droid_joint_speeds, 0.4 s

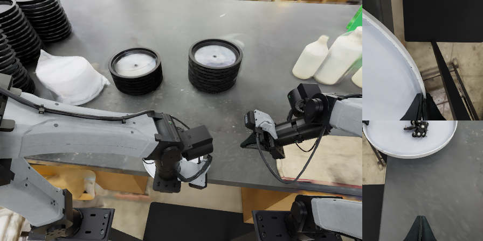R joints -1 71 39 -52 -46 -82, 195 -181 108, 8 72 -69, 99 -11 -1, 0. L joints -68 98 61 -54 0 26, 107 37 48, -1 2 -100, -100 7 1, 4. Camera -68 -8 577, 60 2 -80, 2 -100 -2

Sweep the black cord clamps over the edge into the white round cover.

[0.00, 0.00, 0.00, 0.00, 0.00, 0.00, 1.00, 0.31, 0.31, 0.18, 0.12, 0.00, 0.30, 1.00]
